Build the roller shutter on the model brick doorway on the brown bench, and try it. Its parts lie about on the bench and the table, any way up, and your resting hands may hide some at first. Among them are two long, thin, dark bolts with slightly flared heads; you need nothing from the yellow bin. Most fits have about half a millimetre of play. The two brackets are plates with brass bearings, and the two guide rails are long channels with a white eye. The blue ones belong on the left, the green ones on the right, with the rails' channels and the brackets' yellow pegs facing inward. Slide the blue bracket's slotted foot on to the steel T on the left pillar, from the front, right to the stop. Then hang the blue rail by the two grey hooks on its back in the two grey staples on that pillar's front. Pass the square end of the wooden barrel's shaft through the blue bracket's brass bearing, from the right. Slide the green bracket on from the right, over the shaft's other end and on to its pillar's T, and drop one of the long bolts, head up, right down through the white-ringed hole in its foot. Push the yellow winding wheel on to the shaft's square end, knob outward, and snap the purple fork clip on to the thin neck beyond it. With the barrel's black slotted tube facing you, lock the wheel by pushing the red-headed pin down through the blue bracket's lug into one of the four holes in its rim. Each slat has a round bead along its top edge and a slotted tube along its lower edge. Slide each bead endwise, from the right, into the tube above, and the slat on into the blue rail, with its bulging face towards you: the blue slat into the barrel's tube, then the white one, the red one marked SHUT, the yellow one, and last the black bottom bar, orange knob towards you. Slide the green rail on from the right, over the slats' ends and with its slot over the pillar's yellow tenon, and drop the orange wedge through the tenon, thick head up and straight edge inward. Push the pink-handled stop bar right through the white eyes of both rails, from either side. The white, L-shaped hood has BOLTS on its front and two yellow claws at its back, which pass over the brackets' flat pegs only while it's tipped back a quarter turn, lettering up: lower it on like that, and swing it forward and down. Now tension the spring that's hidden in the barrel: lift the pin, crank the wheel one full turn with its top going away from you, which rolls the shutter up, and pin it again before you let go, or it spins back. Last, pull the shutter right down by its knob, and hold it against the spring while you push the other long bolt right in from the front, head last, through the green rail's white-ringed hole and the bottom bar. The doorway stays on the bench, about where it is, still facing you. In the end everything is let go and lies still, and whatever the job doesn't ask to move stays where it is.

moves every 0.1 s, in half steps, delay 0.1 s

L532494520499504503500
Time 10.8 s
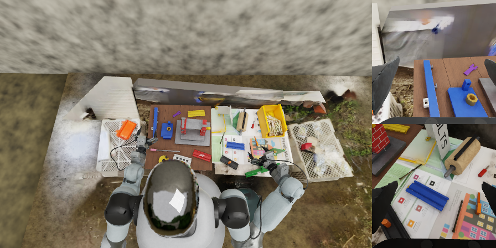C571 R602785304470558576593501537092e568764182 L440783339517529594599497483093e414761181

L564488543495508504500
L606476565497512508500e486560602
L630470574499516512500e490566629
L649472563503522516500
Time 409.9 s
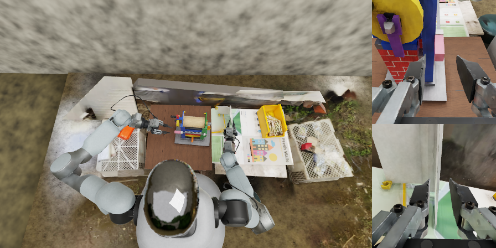C571 R579813360521526594594469487022e591765206 L477781334586551490490497401034e363723267

R502504514
R501504513
R502504510
R502504510
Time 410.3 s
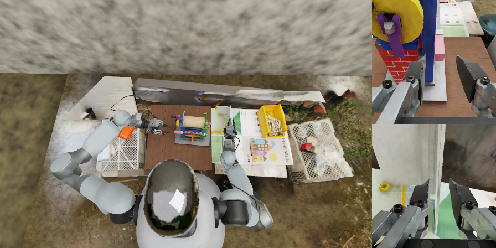C571 R580814362521526594594469487022e590766208 L477781334586551490490497401034e363723267

R502504510
R502504510e489508505
R501502506e489506501
R505500502500500500479
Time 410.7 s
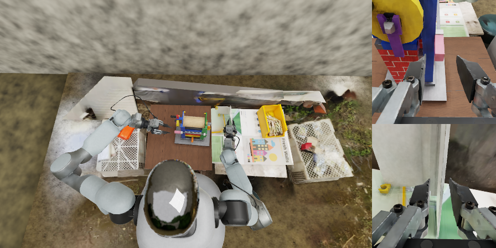C571 R580814364521526594594469488022e589767210 L477781334586551490490497401034e363723267

R505498502502500499479
R504498500502500499487
hold
hold
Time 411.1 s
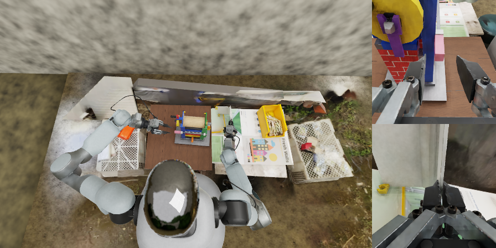C571 R580815364521526594594469488003e589767210 L477781334586551490490497401034e363723267

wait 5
R500472500 L504488498494494492485
R500446500 L506476495490490483485
R490414498509498491498 L505468491485486474489
R481398491516496482498 L507458488480484467500
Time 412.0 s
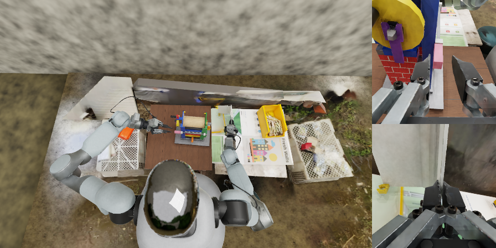C571 R580808364521525595594468487003e590766208 L478777334591542492495492400022e363723265

R467406482523494474498 L509458487479484465500
R456412477527492468498e493496477 L510458489479482465500
R448424474526494466498e488502479 L515460489480482467500
R451422475528496465498 L517460490480484467500
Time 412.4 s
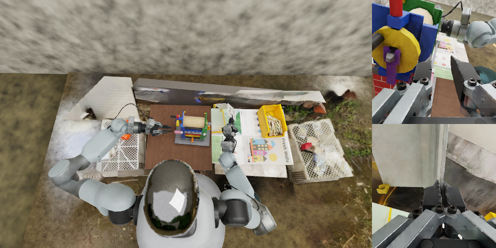C571 R575788361520503598585450484003e592763205 L479768332599516500504478403021e361725259

R446420479527496463498 L522458490479486465500
R446422479524496462498 L523460492479484465500
R444418480524498462498 L524458491479484464500
R445412482526498461498e495506504 L524458489479486464500e510536473
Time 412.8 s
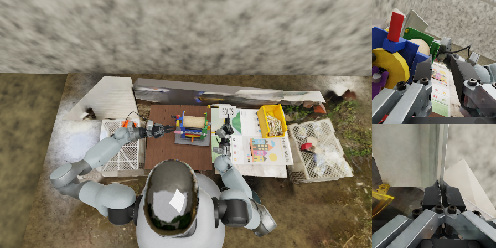C571 R565771356516479597569432474003e592763204 L483760331599491512508462408021e361728255

R440412480525500459498e493506503 L523458492479486465500e511538473
R444414475523502460498 L522456494479484465500
R438416472523502460498 L519456493479484464500
R436418468523502459498 L520456491479486464500
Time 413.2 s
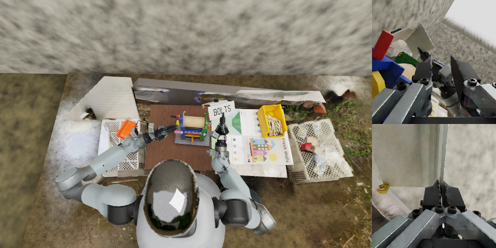C571 R553754352506459591545420461003e592763205 L487752330591469526506446416021e364735250

R433420470521504459498 L520458491479486464500
R433418470521506459498e504500509 L518454492479486464500
R428416470521506459498e500504509 L517456490479486464500
R429416471522506461498 L515454491479486464500
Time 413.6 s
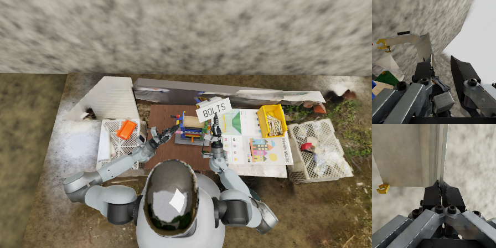C571 R539738345493446584517417447003e595763208 L490744329577452542499433426021e368744246

R433424474519508465498 L512458492480488467500
R439432478514512469498e478516499 L510462493485488472500e538552458
R454448482510508480498e461522483 L507472497488492479500e535546457
R476460487507508488498 L503478496490494483500
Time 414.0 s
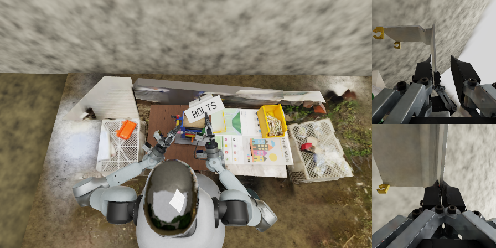C571 R526724340483440578492422438003e594764209 L493737328561444556490425435021e374753241

R490480493504504494498 L500488500496496491500
R497488495e486506493 L501494497
R499494498e486506493
R502496499
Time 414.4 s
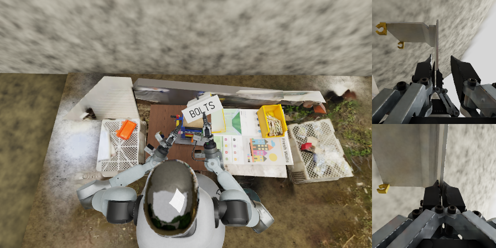C571 R523720339482439577487424436003e591765208 L494735328556442559487424437021e377756238

hold
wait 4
L520478524
L540460548
L539452541
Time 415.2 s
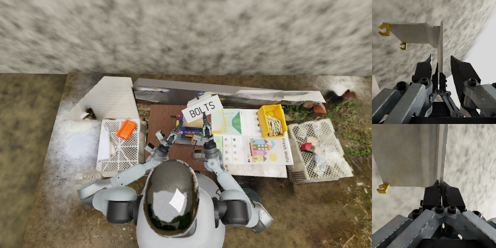C571 R523720339482439577487424436003e590766207 L496733331557443559488423437021e379758239

L528466527e531526510
L515484513502502499479e522518496
L503494505500500500479
L501504502498500501486
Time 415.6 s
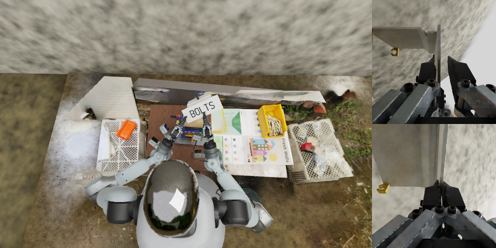C571 R523720339482438577487424436003e590766207 L501727336556441558487424436008e384762243

hold
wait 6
R500500500500500500514
R500500500500500500514
R500500500500500500512
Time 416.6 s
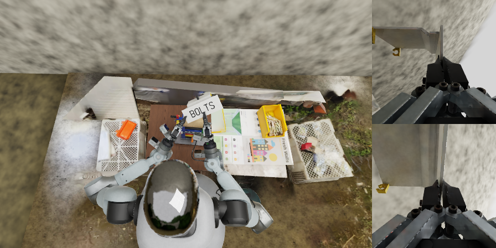C571 R524720339482438577487424436008e590766207 L501727336557442559487424437003e384762243

R500500500500500500505
hold
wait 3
R500504496
R502508490
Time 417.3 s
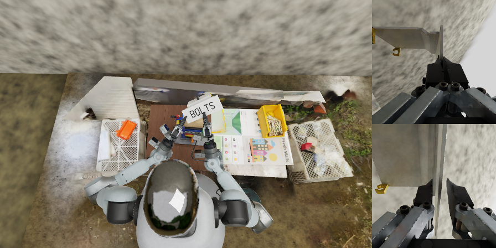C571 R524720339482438577487424436015e590766207 L501728336557442559487423437003e384762243

R503516483e465506454
R504522476e457506441
R514540458
R515552442
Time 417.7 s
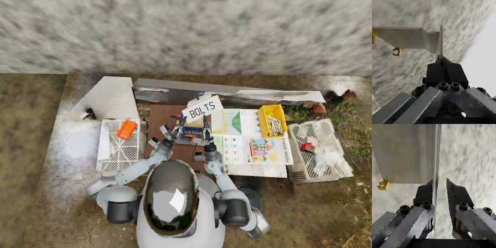C571 R525722334483437576488425435015e585766199 L501728336557442559487424437003e384762243

R509542463e484484448
R502520490e480498472
hold
hold
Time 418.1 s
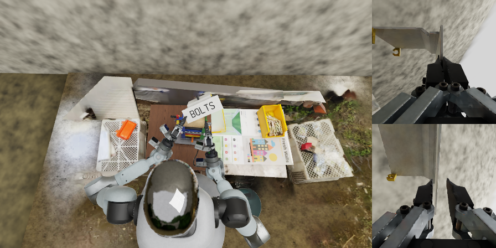C571 R526728329483438577487424436015e583763191 L501727336557442559487424437003e384762243

hold
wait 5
R506504504503496488513 L497500504496502502498
R512508507505490478513 L495500509491506504498
R521514512508484465510 L492498511486512507498
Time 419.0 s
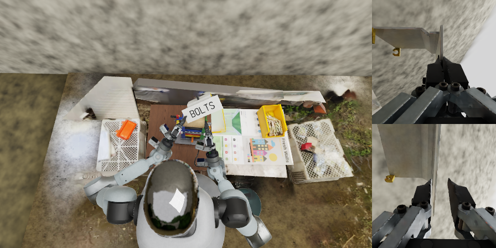C571 R526729329477439576485426435021e586762192 L501728337558444559487422439003e382761243

R525516515509480458500e579458532 L492496511484514508498
R529518520511480453500e580452538 L490494511484514508498
R531516519512482455500 L492494511484516508498
R531518519510482456500 L492494511482514508498
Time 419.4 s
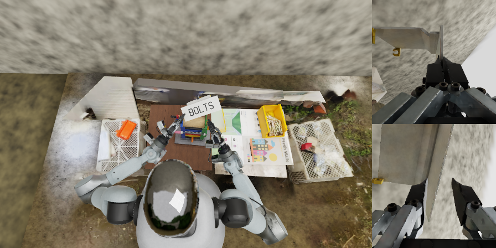C571 R530732331453443568476434428028e599754198 L499729340565454560487415449003e376754244

R528518518510480456500 L492494511482514508498
R529518520512480455500 L493492508484516508498
R530518521512480455500 L492494511484514508498
R532518520510480456500 L492496511482514508498e478468501
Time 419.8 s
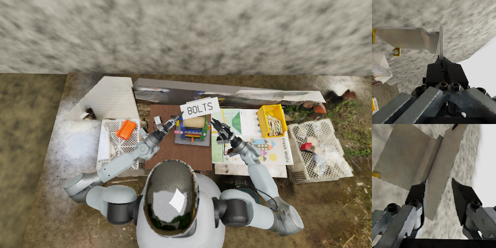C571 R535736334425460553469451418028e614742209 L497729343575468558488407465003e368744246

R532516520510480456500 L492496511482514508498
R532516520512482455500 L488496512484514508498
R531518519512482455500 L490496511485514509498
R531518519510480456500 L489498514483514510498
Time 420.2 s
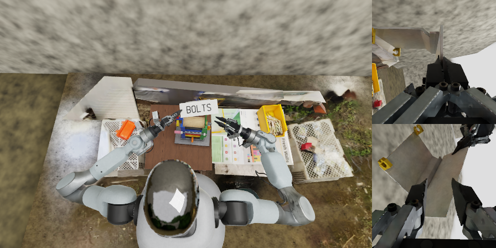C571 R540740337409484537469469410028e622732220 L495729345583481553491403479003e364738247

R532516520511480457500 L490500516482514508498
R533514522511480457500 L488500517484514508498
R530512521511480457500 L488502517482512508498
R530510521511482457500 L489510514488508508498
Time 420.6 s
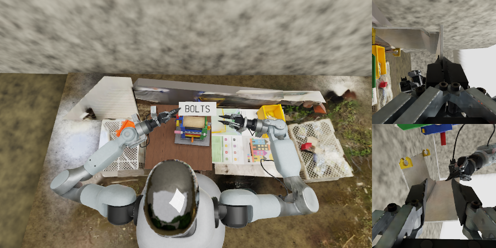C571 R545745339403513522476484404028e625727232 L493729347589493545495400494003e362732250

R530510521511482457500 L493518508494506505498
R526508519511482462500 L494526507493504503498e506514499
R519506517510484469500e501472550 L496524506494504501498e508516498
R513504514507488477500e504468536 L497516504
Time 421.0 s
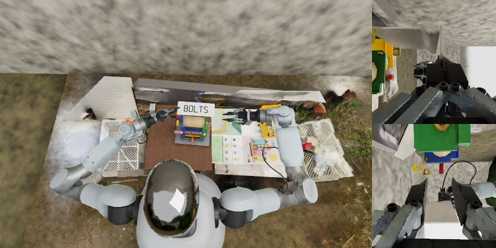C571 R551748342408538512485496401028e625725242 L492732349591499542499400498003e362732251

R514506507504492480500 L497514504496502502498
R509502505502496490500 L501508497
hold
hold
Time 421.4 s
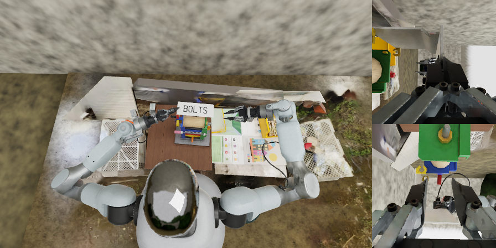C571 R553749344413550508491501400028e625721247 L491734350592500540500400500003e362733252

hold
hold
L499508498
L498514496501500497498
L496518497
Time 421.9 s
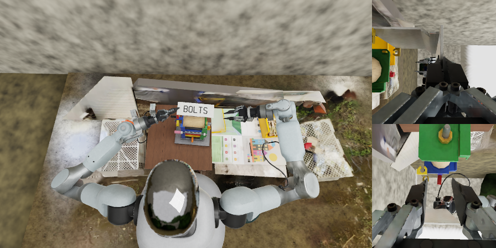C571 R553749344413550508491501400028e625721247 L491734349592500540500400500003e362733252

L499520498
L500514500
L500514500
L500516500
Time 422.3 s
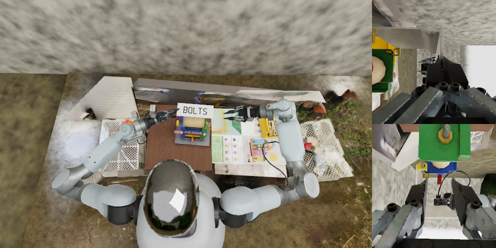C571 R553749344414550508491501400028e625721247 L491737349592499540499400500003e363734251

L500516500
L500518500
L500518500
L500514500
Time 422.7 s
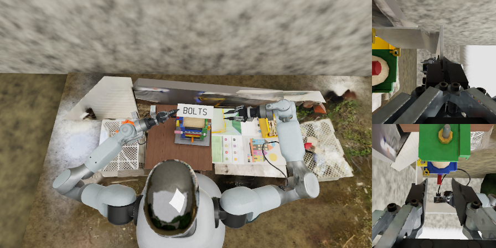C571 R553749344414550508491501400028e625721247 L491740349592498540498400500003e363734251

L500508500
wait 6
L498504501
L498508501
L497508493508500498498
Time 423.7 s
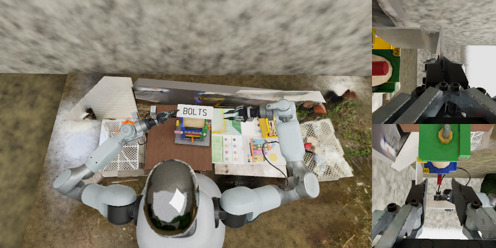C571 R553749344414550508491501400028e625721247 L491742349592499540499400500003e363735250

L498508486517498499498
L498510486515498499498
L499508487513500499498
L498506492511500499498
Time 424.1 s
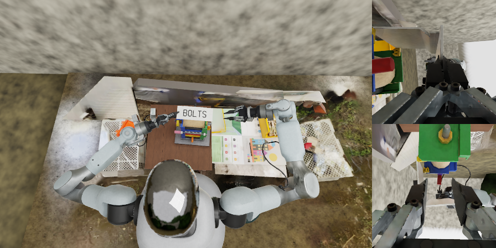C571 R553749344414550508491501400028e625721247 L490743347591494540498400491003e363736248

L498506492511500499498
L498508490514500498498
L498508492510498498498
L499504498
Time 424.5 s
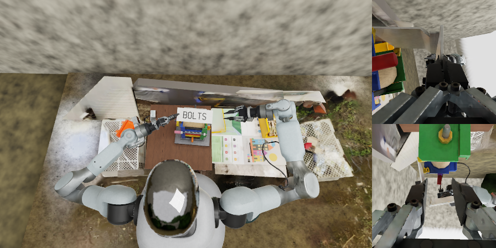C571 R553749344414550508491501400028e625721247 L490744345591489539497402480003e364737247

hold
hold
hold
L499508487515500499498
L498514477532500498498
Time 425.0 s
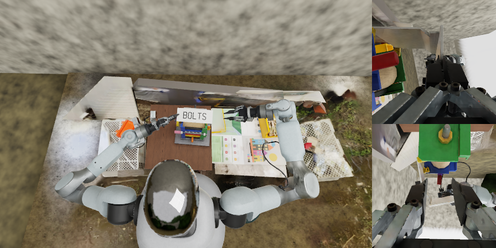C571 R553749344414550508491501400028e625721247 L490744344591487539496403477003e364738246

L495522476534500497498
L495524480533498495498
L495526480533498495498
L496528482533500495498
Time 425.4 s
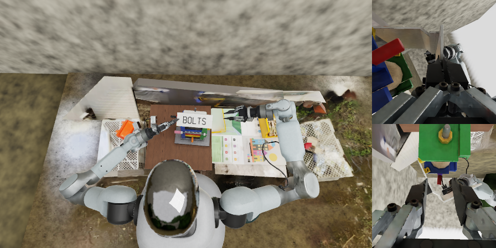C571 R553749344414550508491501400028e625721247 L490748339591476534495412453003e367742244

L495528485535502499498
L496528486533504500498
L496528491533508504498e524528513
L496530491533510509498e523522520
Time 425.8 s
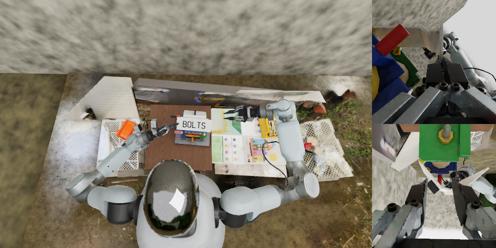C571 R553749344414550508491501400028e625721247 L490753335592468524492427432003e371748246

L497528493532510512498
L497528495532510512498
L498530496532510512498
L496530497532510512498
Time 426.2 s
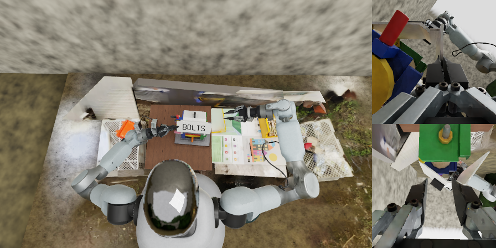C571 R553749344414550508491501400028e625721247 L490759333595471510492444417003e374751250

L497530499531508514498
L500530500531508514498
L500530500533508513498
L499532503533506513498
